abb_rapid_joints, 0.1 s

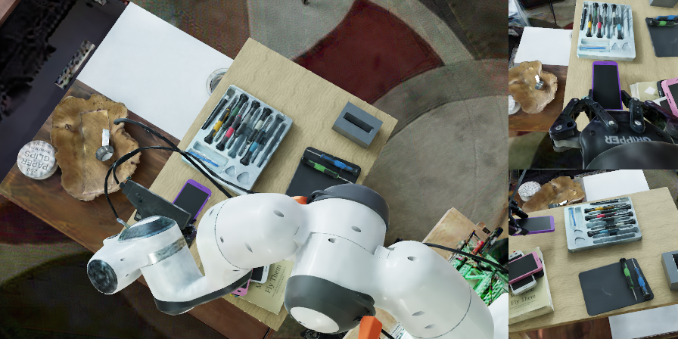R joints 4 52 23 -95 -62 118 -40, 604 146 286, 10 -54 -84, -98 -21 2, 67. Camera 331 192 1643, 16 -17 -97, -74 -68 0
MoveAbsJ [4.0,51.8,23.0,-95.2,-61.6,118.5,-39.8], vmax, fine, tool0;
g_MoveTo 67.1;

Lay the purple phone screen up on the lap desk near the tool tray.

MoveAbsJ [10.0,57.9,20.5,-86.2,-63.5,112.9,-37.4], vmax, fine, tool0;
g_MoveTo 26.7;
